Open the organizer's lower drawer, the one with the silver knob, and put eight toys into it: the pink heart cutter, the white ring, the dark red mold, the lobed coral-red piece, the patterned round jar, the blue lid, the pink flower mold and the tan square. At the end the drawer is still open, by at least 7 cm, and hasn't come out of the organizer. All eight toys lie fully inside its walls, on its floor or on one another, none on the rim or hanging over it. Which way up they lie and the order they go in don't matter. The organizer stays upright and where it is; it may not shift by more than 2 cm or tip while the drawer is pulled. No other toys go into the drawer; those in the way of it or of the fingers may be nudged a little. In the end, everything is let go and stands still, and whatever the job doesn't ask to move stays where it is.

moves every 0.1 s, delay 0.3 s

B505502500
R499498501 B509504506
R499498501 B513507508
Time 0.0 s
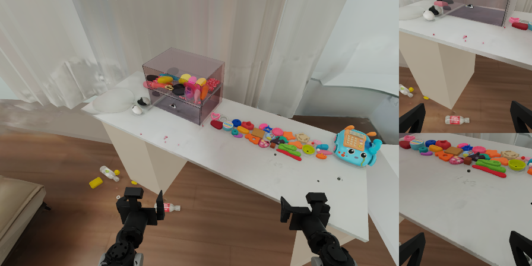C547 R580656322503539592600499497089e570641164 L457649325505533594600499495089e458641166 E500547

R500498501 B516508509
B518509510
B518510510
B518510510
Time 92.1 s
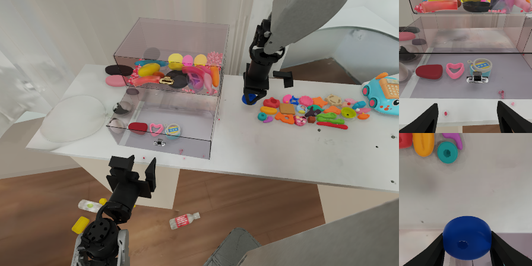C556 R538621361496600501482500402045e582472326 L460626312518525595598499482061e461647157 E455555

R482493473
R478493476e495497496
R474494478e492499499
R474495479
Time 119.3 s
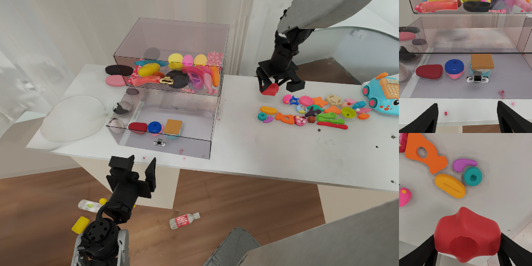C556 R559622375499600505406501466059e599477326 L460626312518525595598499482062e461647157 E455555

hold
R489498490500494500500
R478497480500488500500
R474496477499486501500
R475496477499487500500
R475496476500486500500
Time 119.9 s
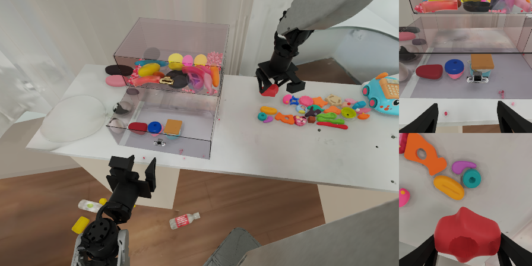C556 R556622371499600504409501459059e599477326 L460626312518525595598499482062e461647157 E455555

R478497478500487500500e497499499
R477497477500487500500e498500500
R475496476500486500500
R477497477499487500500
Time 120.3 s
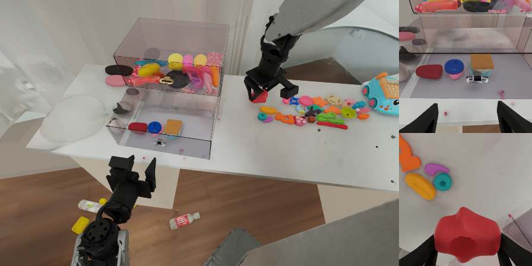C556 R545620362498600504419500442059e596475326 L460626312518525595598499482062e461647157 E455555

R478498476499487499500
R476498476500486499500
R478499477500487499500
R477499479499486499500e490504505
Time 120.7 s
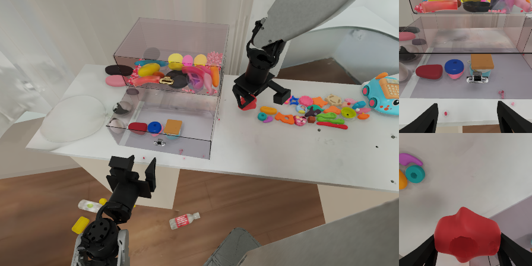C556 R534618354496600504431500428059e594475326 L460626312518525595598499482062e461647157 E455555

R474499481499485499500e489506507
R477501483499488500500
R475503489499488499500
R472503494499487498500
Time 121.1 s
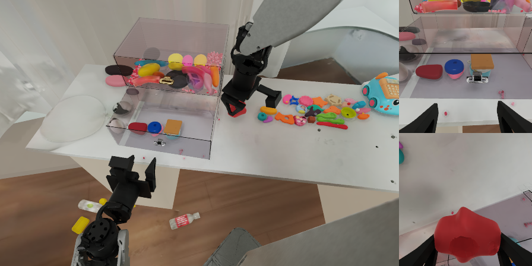C556 R523615346497600504447501415059e588474327 L460626312518525595598499482062e461647157 E455555

R469504495499487499500
R469504503500488500500
R469505505500488499500
R471506506500489499500e467505505
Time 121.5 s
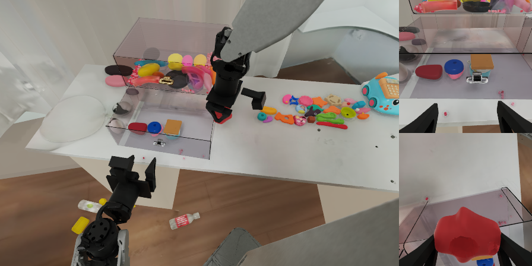C556 R510615342495600502464500407059e581477330 L460626312517525595598499482062e461647157 E455555

R470509505499491499500e462504503
R468511505500494499500
R469512505500495499500
R471515504
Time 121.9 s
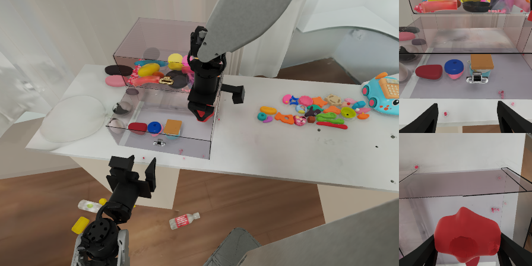C556 R498616344496600500478499402059e570479333 L460626312518525595598499482062e461647157 E455555

R469517505e458511501
R471517505e457509498
R469517503
R467516503
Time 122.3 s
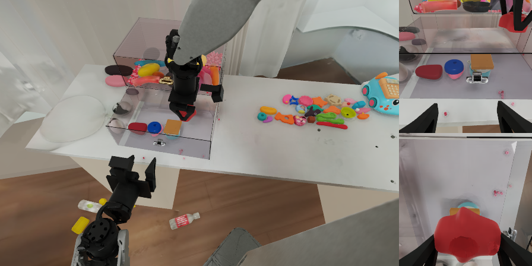C556 R485620347495600500482500402059e557482334 L460626312518525595598499482062e461647157 E455555

R471517504
R471518504e460512493
R470518504e456512490
R467516503
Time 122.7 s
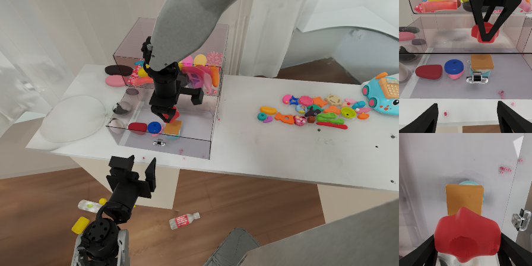C556 R471624349495600501484500401059e542486334 L460626312517525595598499482062e461647157 E455555

R465516501
R467517502
R472518504e462516487
R473519504e459515483
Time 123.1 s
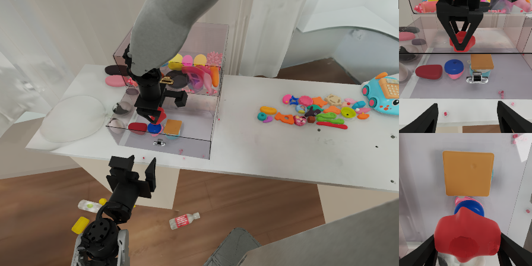C556 R459629351495600501484500401059e529491331 L460626312517525595598499482062e461647157 E455555

R470517502
R469515497
R479514499
R491515501e479511490
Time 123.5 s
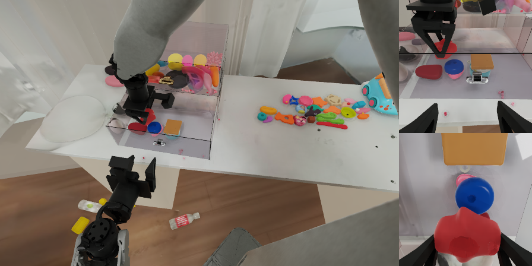C556 R448635354496600502483501401059e518497329 L460626312518525595598499482062e461647157 E455555

R497516501e481509489
R497515499
R494513493
R498512497
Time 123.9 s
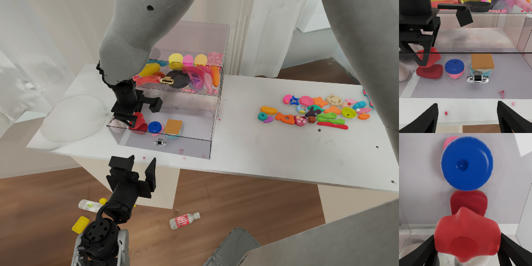C556 R444639356497600502482501402059e510502327 L460626312518525595598499482062e461647157 E455555

R498511498
R498508499
R499508498
R499509497
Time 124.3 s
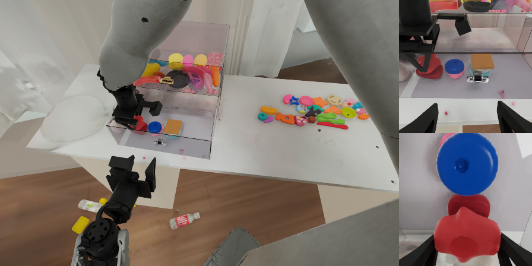C556 R442643354496600501483500401059e507504325 L460626312518525595598499482062e461647157 E455555

R498506497500500499515
R497504495501499499515
R495502494500499500511
R500502499
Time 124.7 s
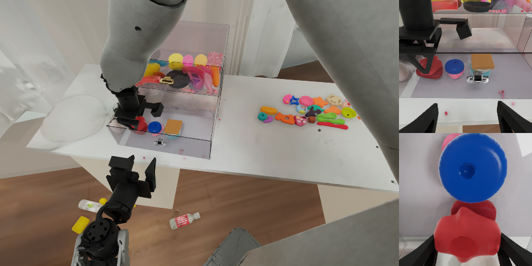C556 R443645355497600502483501401063e502504321 L460626312518525595598499482062e461647157 E455555

R501502501
R500502500
R500502499
R500502499
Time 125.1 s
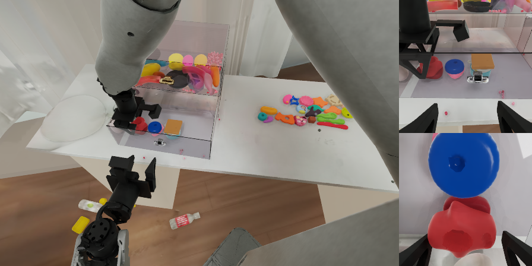C556 R441645353497600501484501401073e500503318 L460626312518525595598499482062e461647157 E455555

R501502500
R501502500
R501502499
R501502499
R500502500
R500502499
R501502499
R501502499
R500502500
R500502500
R501503499
R501502499
R501502499
R500502500
R500502500
R501503499
R501503499
R501502499
R501502499
R500502499
R500502499
R501502499
R501503499
R501502500
R500486499
R501470499
R515455499e531464503
R530450498e544454505
R543450498
R548451499
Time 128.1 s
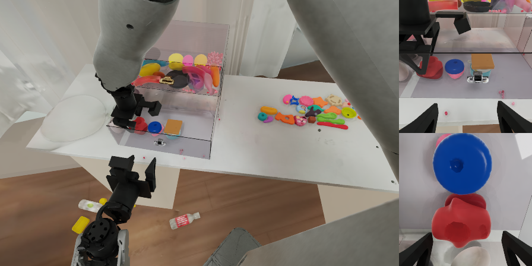C556 R442636353497600501485501401073e505497318 L460626312517525595598499482062e461647157 E455555

R540464496500499501486
R537477494500498501486e536474499
R531489493499498501492e529483502
R533497492499498500500
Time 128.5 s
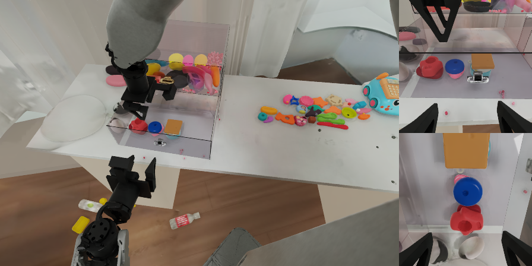C556 R460619352497600502483501401067e519482318 L460626312518525595598499482062e461647157 E455555

R535499494500497500500
R534500493500497500500
R533499494500497501500
R535499494500497501500
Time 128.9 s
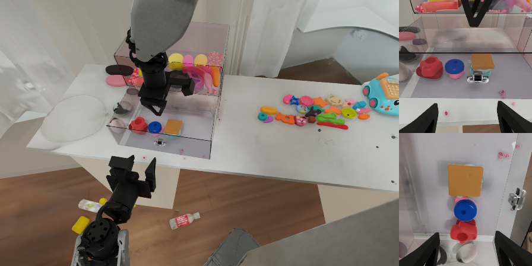C556 R473617348497600501488500401058e530474317 L460626312517525595598499482062e461647157 E455555

R533499494499497501500e528493504
R532500494500497500500e528494505
R534500494500497500500
R533500493499497501500
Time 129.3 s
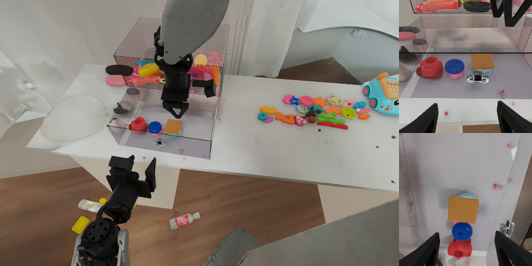C556 R487617346497600500493500400058e538470317 L460626312517525595598499482062e461647157 E455555

R533499493499497501500
R533500493500497501500
R531500493500497500500
R532500494500496500500
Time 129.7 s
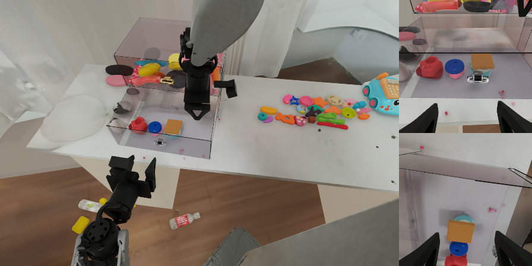C556 R500616345497600501497501400058e548467318 L460626312517525595598499482062e461647157 E455555

R534500496500496501500e528497500
R532500497499497501500e529498501
R530502501499497501500
R532504506500496501500
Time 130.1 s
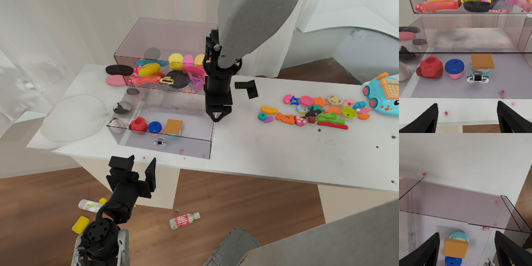C556 R514616343498600501503501400058e557465317 L460626312517525595598499482062e461647157 E455555

R530503507500496501500
R529504509499497500500
R529505513499496500500
R526506513499496501500e520506506
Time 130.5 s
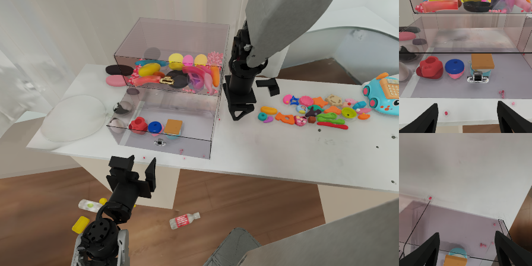C556 R528617345497600501508501400058e566464317 L460626312517525595598499482062e461647157 E455555

R526505515500497501500e521506506
R527505516500497501500
R527505516500497501500
R526506516500496501500
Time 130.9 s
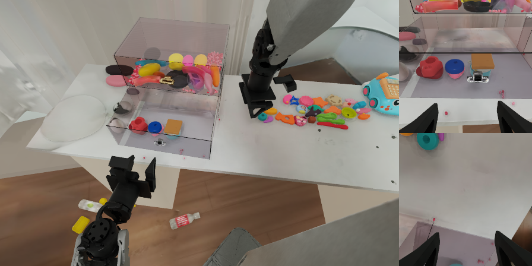C556 R540619350497600500514500401058e572465319 L460626312517525595598499482062e461647157 E455555

R528506516499496501500
R527506515499497500500
R527506516500497500500
R528506516500496500500
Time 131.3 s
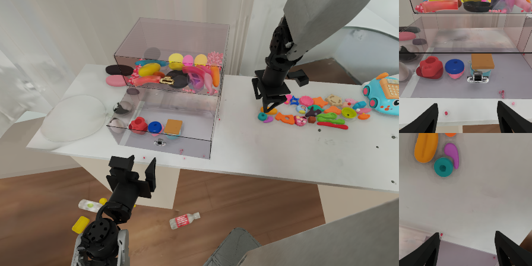C556 R552621356497600499519500402058e578466320 L460626312517525595598499482062e461647157 E455555

R527506515500496501500
R529507515499497500500e516509506
R529508515499496500500
R527507515500496501500
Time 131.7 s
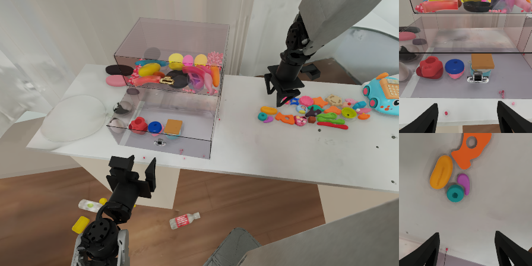C556 R564622363497600500524501403058e582468322 L460626312517525595598499482062e461647157 E455555

R528507515500497500500
R529508516499496500500
R528507516499496500500
R529508515499497500500
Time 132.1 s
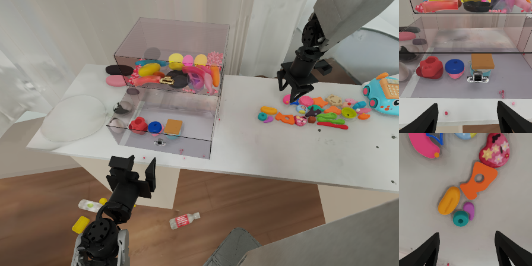C556 R576624369497600500529501404058e587471324 L460626312517525595598499482062e461647157 E455555

R530508515500497500500
R528508515500497500500
R529508514499496500500
R530508516499496500500
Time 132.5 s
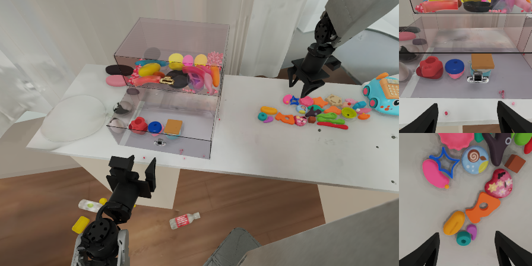C556 R588626376497600499535500406058e591475327 L460626312517525595598499482062e461647157 E455555

R529508515500497500500
R530508515500497500500e497513511
R529508514499496500500e492513513
R527508513499496499500
